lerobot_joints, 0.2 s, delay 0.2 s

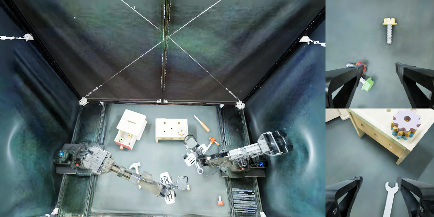R joints 12 -16 48 -45 46 92, 42 -158 126, 44 41 -80, 65 -76 -3, 64. L joints -22 30 -16 17 57 -43, -160 -64 113, 10 -39 -92, -97 -24 0, 43. Camera -218 13 1242, 44 -1 -90, 2 -100 2
{"right_j1.pos": 12.1, "right_j2.pos": -15.8, "right_j3.pos": 48.1, "right_j4.pos": -45.1, "right_j5.pos": 46.2, "right_j6.pos": 91.8, "right_grip.pos": 100, "left_j1.pos": -21.6, "left_j2.pos": 30.2, "left_j3.pos": -15.7, "left_j4.pos": 16.9, "left_j5.pos": 56.9, "left_j6.pos": -43.5, "left_grip.pos": 67}

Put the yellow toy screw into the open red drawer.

{"right_j1.pos": 12.1, "right_j2.pos": -15.8, "right_j3.pos": 48.1, "right_j4.pos": -45.1, "right_j5.pos": 46.2, "right_j6.pos": 91.8, "right_grip.pos": 100, "left_j1.pos": -21.2, "left_j2.pos": 40.9, "left_j3.pos": -29.6, "left_j4.pos": 16.3, "left_j5.pos": 59.5, "left_j6.pos": -41.9, "left_grip.pos": 65}
